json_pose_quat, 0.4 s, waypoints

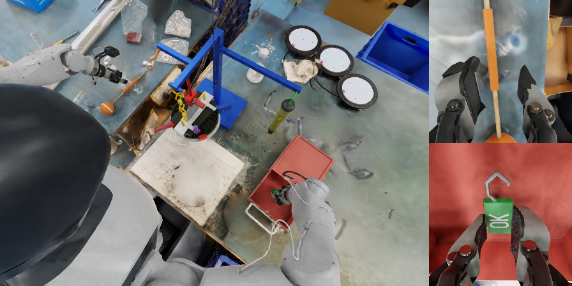R 412 -400 37, 0 17 -99, -100 6 0, 24. L 431 512 86, 42 -23 -88, 1 -97 26, 35. Camera 190 -218 992, 25 18 -95, 58 -81 0
{"right": {"position": [0.412, -0.400, 0.037], "rotation": [0.059, -0.685, 0.724, 0.059], "gripper": 0.024}, "left": {"position": [0.431, 0.512, 0.086], "rotation": [0.128, 0.968, 0.033, 0.215], "gripper": 0.035}}

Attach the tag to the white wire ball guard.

{"right": {"position": [0.413, -0.400, 0.046], "rotation": [0.060, -0.684, 0.725, 0.058], "gripper": 0.000}}
